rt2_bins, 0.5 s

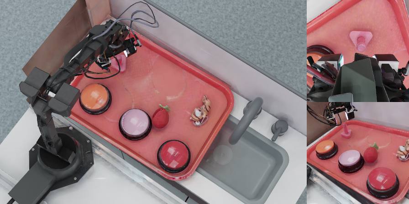R 282 56 92, -3 0 -100, 93 -37 -2, 42. Camera -36 -329 1341, 22 18 -96, 64 -77 0

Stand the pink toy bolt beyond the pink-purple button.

0 128 128 128 129 127 129 0
